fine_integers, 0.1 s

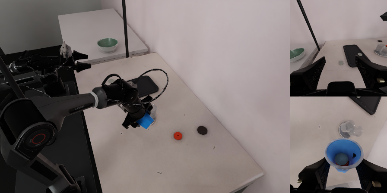R 318 -165 142, 35 21 -91, 85 33 40, 59. L 184 294 165, 97 0 -26, 0 -100 0, 94. Camera 142 -600 702, 29 67 -69, 92 -39 0
31816,-16483,14192,16286,24166,5632,5852,18422,29443,16523,-24889,98,-19148,9379

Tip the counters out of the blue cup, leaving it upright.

30378,-17108,9228,16792,24914,4587,4023,18428,29435,16522,-24897,91,-19152,9380
